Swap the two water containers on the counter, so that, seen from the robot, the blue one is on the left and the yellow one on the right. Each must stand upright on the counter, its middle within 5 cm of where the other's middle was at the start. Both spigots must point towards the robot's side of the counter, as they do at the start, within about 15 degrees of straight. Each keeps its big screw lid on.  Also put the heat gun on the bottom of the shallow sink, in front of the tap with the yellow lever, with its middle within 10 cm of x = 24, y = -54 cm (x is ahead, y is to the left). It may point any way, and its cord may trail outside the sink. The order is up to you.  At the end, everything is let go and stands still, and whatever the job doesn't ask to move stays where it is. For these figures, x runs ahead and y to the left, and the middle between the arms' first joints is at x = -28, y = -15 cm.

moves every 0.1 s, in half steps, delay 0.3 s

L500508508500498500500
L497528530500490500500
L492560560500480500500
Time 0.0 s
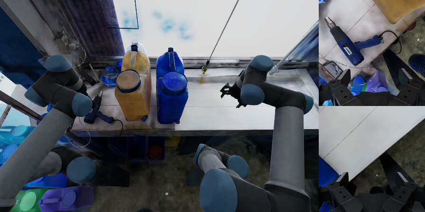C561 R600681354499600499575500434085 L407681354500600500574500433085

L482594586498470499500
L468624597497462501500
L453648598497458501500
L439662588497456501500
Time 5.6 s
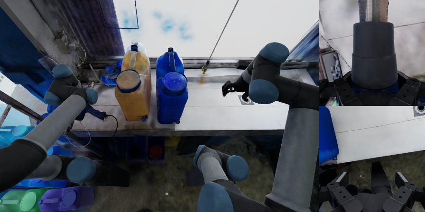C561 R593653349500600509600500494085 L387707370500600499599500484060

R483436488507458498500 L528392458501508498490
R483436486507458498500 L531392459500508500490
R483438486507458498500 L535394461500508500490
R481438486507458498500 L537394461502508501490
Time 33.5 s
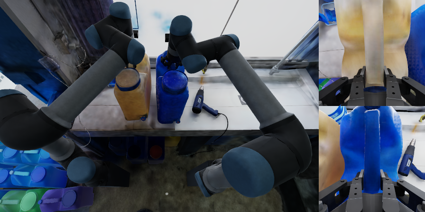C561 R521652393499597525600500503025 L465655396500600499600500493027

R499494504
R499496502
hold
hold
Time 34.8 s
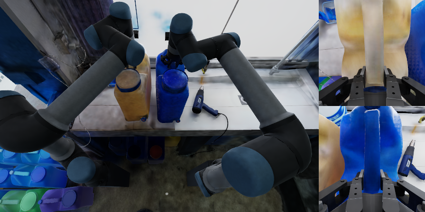C561 R521651393499597525600500503025 L466654393500600500600501493027

L521434391
L519432393501496498490
L515432392
L509432390
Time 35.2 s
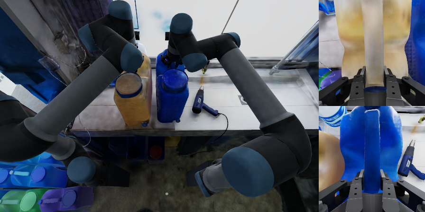C561 R521651393499597525600500503025 L469644376499600500600501496027

L505432390
L500432391
L500432391
L500434391
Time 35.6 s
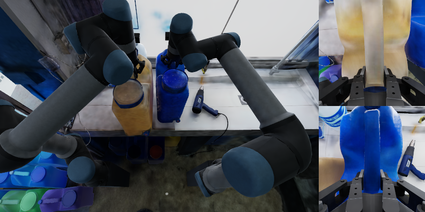C561 R521651393499597525600500503025 L471632357500600500600500497027

L500434391
L498434391
L498432391
L500434391
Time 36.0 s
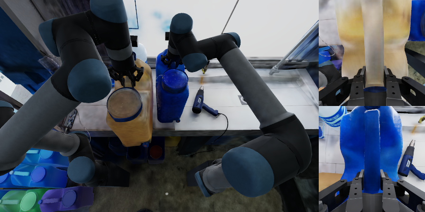C561 R521651393499597525600500503025 L472620337500600500600500497027

L500434391
L500434391
L502434392500504500490
L504436392500506500490
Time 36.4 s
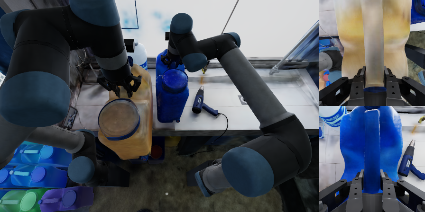C561 R521651393499597525600500503025 L472607315500600500600500497027

L506436393500508500490
L508436392500510500490
L510448413500510500490
L509462431500508500490
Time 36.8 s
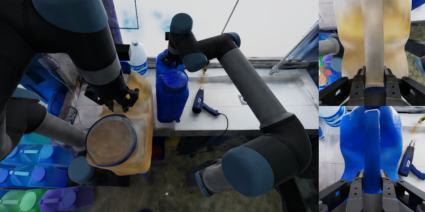C561 R521651393499597525600500503025 L472596297500600500600500494027

L504482466
L503494484
hold
hold
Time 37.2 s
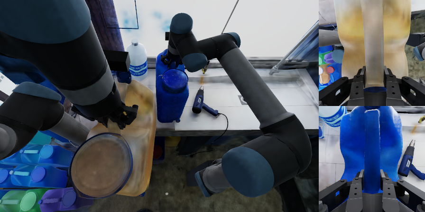C561 R521651393499597525600500503025 L474588284500600500599500488027

hold
R486496504
R449490516
R395486528500502500490
R345488534498504499490
R312496526498506499490
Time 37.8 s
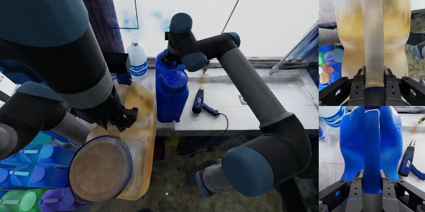C561 R518650394499597526600500503025 L474588284500600500599500489027

R302506512
R309518495500504500490
R341522486
R396520485
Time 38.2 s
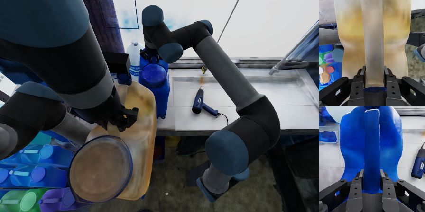C561 R487648399500597526600500500025 L474588284500600500599500489027

R452514492
R489508496
R500506500
R500506500
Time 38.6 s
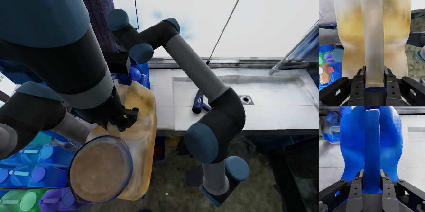C561 R465650397500597526600501499025 L474588284500600500599500489027

R499506502
R499504502
hold
hold
hold
